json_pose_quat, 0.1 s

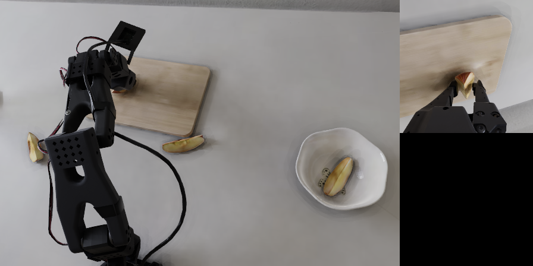R 307 154 26, 40 19 -90, 5 97 22, 21. Camera 27 -158 488, 40 25 -88, 30 -94 -13
{"arm": {"position": [0.307, 0.154, 0.026], "rotation": [0.202, 0.048, 0.973, 0.105], "gripper": 0.021}}

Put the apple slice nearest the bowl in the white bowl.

{"arm": {"position": [0.308, 0.146, 0.068], "rotation": [0.224, 0.047, 0.966, 0.117], "gripper": 0.018}}
